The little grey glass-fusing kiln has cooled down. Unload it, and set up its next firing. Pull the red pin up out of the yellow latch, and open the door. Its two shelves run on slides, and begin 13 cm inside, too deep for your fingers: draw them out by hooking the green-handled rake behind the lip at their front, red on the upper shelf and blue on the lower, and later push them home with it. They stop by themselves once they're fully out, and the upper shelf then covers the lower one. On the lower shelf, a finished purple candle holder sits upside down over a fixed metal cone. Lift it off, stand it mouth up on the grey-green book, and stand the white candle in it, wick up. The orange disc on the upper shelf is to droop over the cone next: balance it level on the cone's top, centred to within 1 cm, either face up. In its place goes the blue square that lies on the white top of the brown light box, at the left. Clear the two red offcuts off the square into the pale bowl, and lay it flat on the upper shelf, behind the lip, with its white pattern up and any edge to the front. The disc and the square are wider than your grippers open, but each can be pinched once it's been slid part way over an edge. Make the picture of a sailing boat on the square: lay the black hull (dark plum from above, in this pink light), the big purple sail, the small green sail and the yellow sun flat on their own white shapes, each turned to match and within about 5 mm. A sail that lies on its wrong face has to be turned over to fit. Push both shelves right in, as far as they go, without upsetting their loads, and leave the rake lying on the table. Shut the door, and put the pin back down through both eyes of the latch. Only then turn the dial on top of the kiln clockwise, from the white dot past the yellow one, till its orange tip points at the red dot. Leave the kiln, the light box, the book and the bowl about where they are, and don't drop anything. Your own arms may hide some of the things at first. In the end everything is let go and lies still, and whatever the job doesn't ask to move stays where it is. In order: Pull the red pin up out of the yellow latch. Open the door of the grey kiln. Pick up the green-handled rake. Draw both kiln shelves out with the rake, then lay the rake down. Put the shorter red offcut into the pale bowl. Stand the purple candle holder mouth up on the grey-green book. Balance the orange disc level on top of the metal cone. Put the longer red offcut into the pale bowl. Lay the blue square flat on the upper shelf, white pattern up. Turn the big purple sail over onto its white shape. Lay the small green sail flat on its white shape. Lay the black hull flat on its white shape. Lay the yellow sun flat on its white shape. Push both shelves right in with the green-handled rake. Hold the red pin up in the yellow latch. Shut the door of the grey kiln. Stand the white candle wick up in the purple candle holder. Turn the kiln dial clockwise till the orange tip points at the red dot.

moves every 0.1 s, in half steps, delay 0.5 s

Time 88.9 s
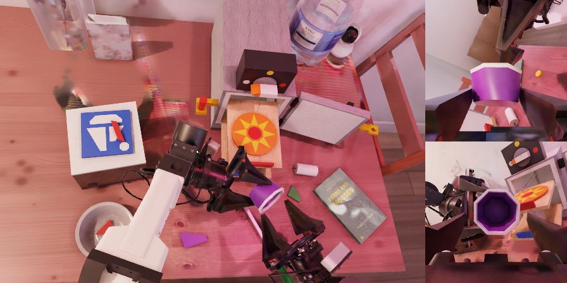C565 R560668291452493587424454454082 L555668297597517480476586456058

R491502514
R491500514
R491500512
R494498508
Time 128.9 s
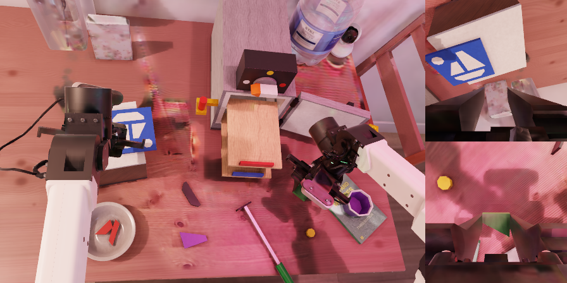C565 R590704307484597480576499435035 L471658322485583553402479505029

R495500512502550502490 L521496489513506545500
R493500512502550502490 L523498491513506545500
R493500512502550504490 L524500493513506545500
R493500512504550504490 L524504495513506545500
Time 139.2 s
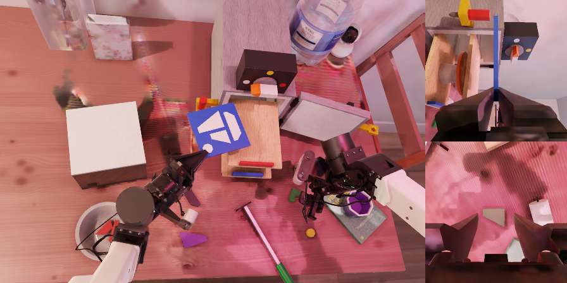C565 R590703310478597511459501409047 L526666317573500568500400500006

L510502505502506500495
L509502511
L509504515
L509504513502502500495
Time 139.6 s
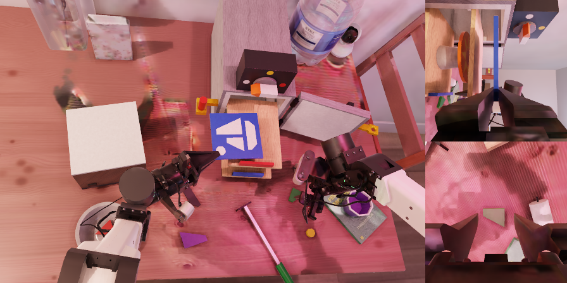C565 R590703310478597511459501409047 L533669318587500549500400500006

L507504512
L509504513
L510502509
L504498506
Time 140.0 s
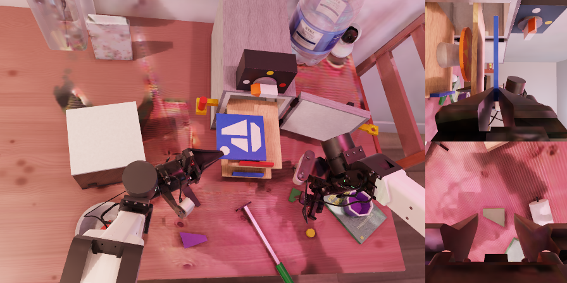C565 R590703310478597511459501409047 L535671319590500544500400500006

L500496506
L500494506
L500494506
L498494504
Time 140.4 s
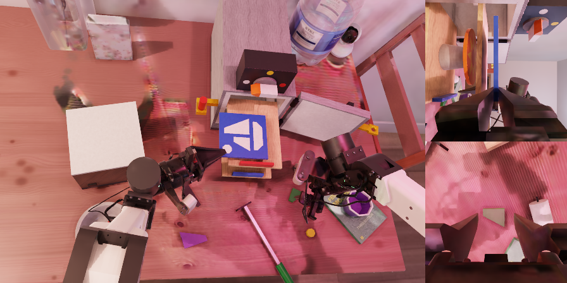C565 R590703310478597511459501409047 L537673321590500543500400500006

L498496504
L498496504
L498496504
L498496504
L498496504
L500496504
L500496504
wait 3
L500506502
L500514502
L502518502
L502518502502500502495
L502514502
L502512502
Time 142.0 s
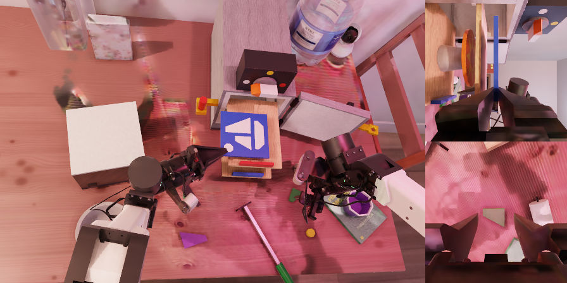C565 R590703310478597511459501409047 L537673321590499543499400499006

L502506500
hold
L500500498502500500515
L500502498500500500515
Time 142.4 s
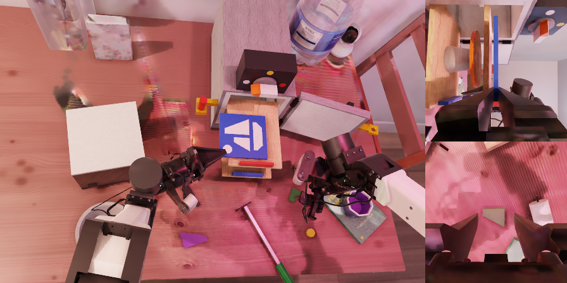C565 R590703310478597511459501409047 L537676322590500543500400500006

L500502500500500500512
L500506500
L500506498
L500506500
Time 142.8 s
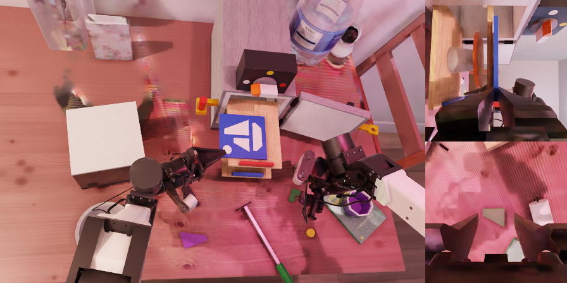C565 R590703310478597511459501409047 L537677322590500543500400499007

L500506500
L484506491
L469506482
L461480480
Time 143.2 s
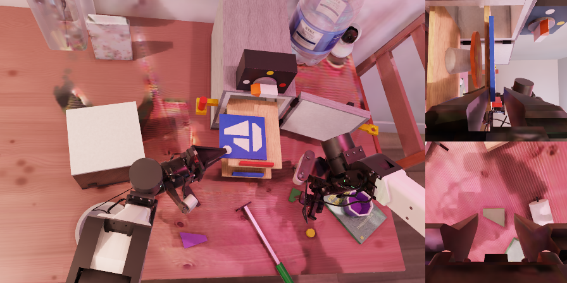C565 R590703310478597511459501409047 L537676322590499543500400497020

L465454478
L475448481
L483458483494502500500
L491482489492502500500
L496500494492502500500
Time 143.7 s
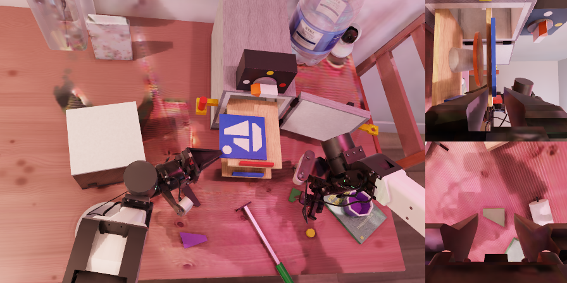C565 R590703310478597511459501409047 L534676321590499544500400497020

L500510496492502500500
L500508496494502500500
L500508496
L500508496
